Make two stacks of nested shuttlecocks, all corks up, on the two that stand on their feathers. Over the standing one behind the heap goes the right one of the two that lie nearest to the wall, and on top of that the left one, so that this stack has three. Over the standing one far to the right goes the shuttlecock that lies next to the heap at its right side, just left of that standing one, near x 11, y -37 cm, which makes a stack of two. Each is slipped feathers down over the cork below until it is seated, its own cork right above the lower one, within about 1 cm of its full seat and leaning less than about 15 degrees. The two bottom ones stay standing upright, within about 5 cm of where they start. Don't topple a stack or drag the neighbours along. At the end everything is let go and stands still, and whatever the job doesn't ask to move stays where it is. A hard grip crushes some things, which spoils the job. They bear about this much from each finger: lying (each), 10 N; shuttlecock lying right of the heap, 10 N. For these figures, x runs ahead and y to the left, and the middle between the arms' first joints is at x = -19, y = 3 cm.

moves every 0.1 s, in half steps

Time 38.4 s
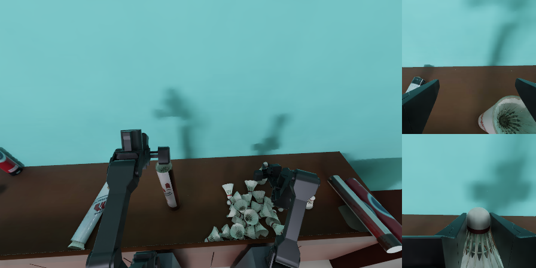C546 R594709397490522597600501510025 L451637360494564577600502507086

R502506500
R500508498
R502508498
R502508498
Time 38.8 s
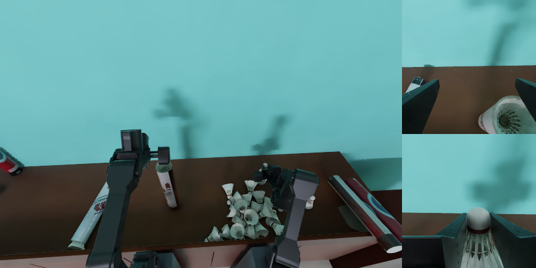C546 R594711396490522597600501510025 L451637360494564577600502507086

R500508498
R500508500
R500508500
R500508500
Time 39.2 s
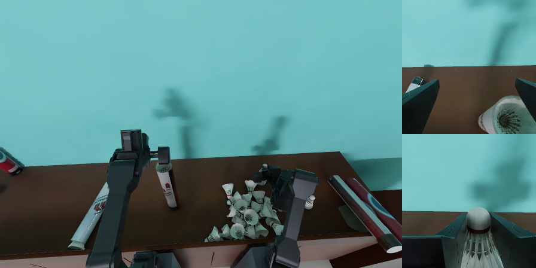C546 R594712396490522597600501510025 L451637360494564577600502507086

hold
hold
hold
hold
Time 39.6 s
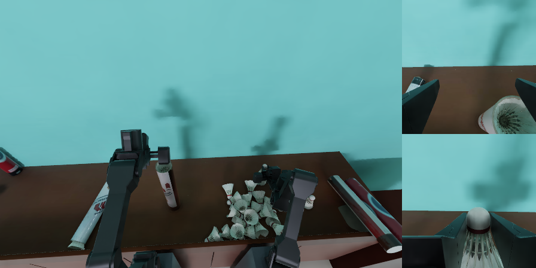C546 R594713396490522597599501510025 L451637360494564577600502507086

R500498500500500500515
R502496500498500500515
R503490492490500499507
R502484484482500499500
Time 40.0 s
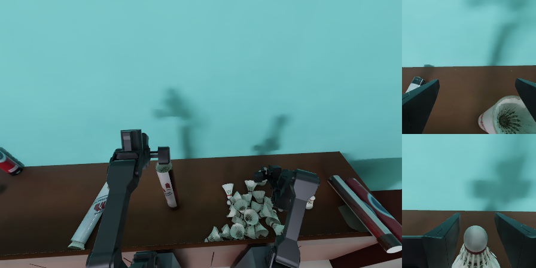C546 R594712395490524597599501510040 L451637360494564577600502507086

R501480478477500497500
R501486482482500499500
R502486484481500497500
R501482482477502497500
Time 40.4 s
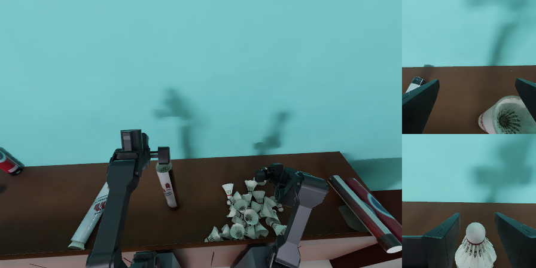C546 R594708391490539592599501510040 L451637360494564577600502507086

R503480479473502496500
R500488486482500499500
R502488488484500498500
R502482484479500497500
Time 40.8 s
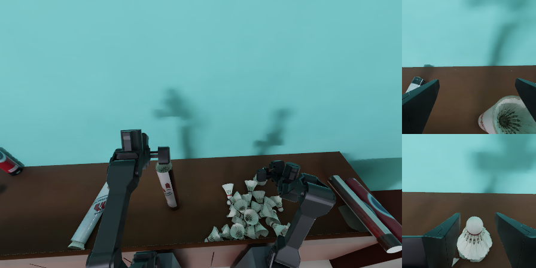C546 R595705389491550586600501510040 L451637360494564577600502507086

R502484488482500499500
R501496494492500499500
hold
hold
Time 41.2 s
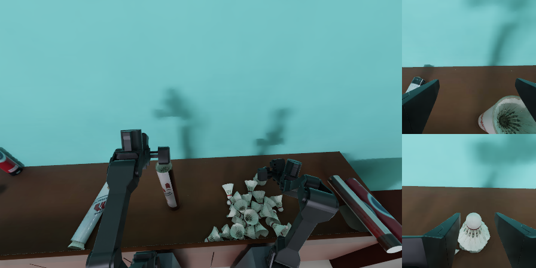C546 R595704387491557582599501510040 L451637360494564577600502507086

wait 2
R500502498
R502502498499504504500
R505506495495508509500
R507508495494510513500
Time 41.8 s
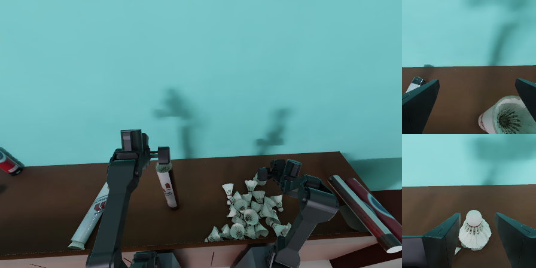C546 R595705386492558581600505507040 L451637360494564577600502507086

R511512492492514517500
R513514492491518522500
R515516490490522526500
R516518487488524530500
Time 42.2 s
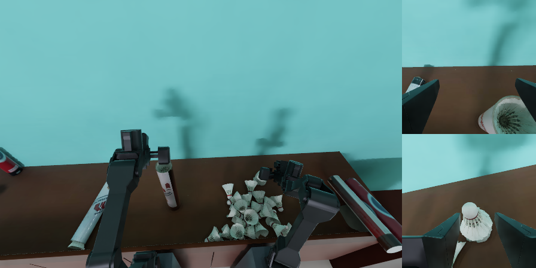C546 R598707384493562578598518495040 L451637360494564577600502507086

R518520485489526532500
R520522483487530534500
R517524481485534537500
R517524479484536541500
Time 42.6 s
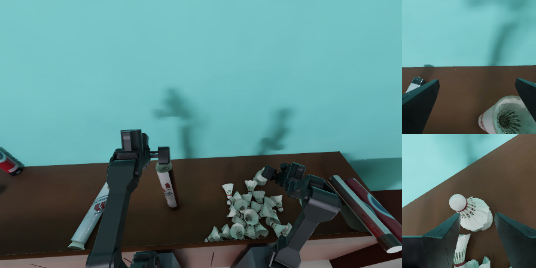C546 R602712380494568573586541469040 L451637360494564577600502507086

R521526477484540541500
R521524477484542541500
R521526475482544543500
R520526473482546543500
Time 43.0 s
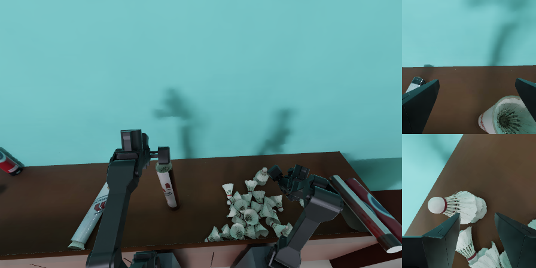C546 R605718374495575565557556440040 L451637360494564577600502507086

R518526471482548543500
R518524469482550543500
R517524467482552543500
R517524467482554541500
